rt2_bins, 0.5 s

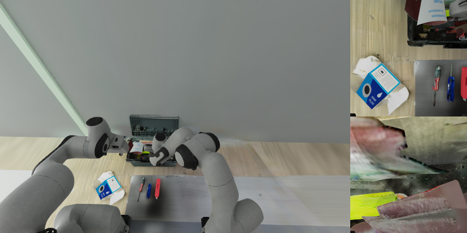R 506 102 82, 12 19 -97, 0 -98 -19, 78. L 322 306 400, -3 0 -100, 0 -100 0, 78. Camera -94 -54 1204, 66 1 -75, 2 -100 1

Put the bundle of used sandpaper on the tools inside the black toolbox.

0 116 115 185 122 134 128 0 128 128 128 128 128 128 1
